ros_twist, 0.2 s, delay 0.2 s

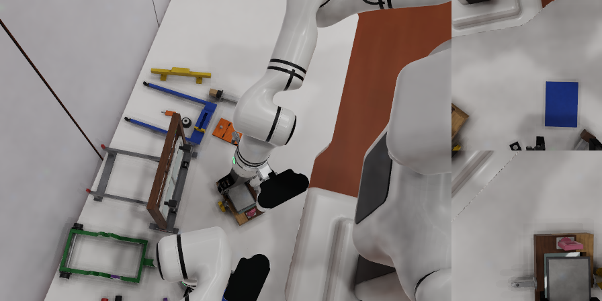R 289 -19 35, 13 3 -99, 70 71 11, 47. L 294 194 66, 0 0 -100, 17 99 0, 56. Camera 227 260 949, 11 -36 -93, -96 -29 0

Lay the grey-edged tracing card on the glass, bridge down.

right_twist: {linear: {x: -0.010, y: 0.002, z: -0.004}, angular: {x: 0.00, y: 0.00, z: 0.00}}
right_gripper: {position: 0.003}
left_twist: {linear: {x: 0.001, y: -0.002, z: 0.001}, angular: {x: 0.00, y: 0.00, z: 0.00}}
left_gripper: {position: 0.056}
